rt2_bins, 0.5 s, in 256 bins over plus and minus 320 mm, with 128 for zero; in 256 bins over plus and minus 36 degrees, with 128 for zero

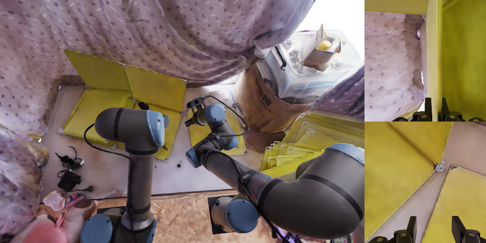R 475 -149 208, 36 16 -92, 40 -92 0, 46. L 575 282 122, 34 88 -32, -12 -30 -95, 12. Camera 64 -7 1098, 41 -8 -91, -9 -99 5

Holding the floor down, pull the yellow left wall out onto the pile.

0 128 128 128 128 128 128 121 127 127 118 99 139 128 133
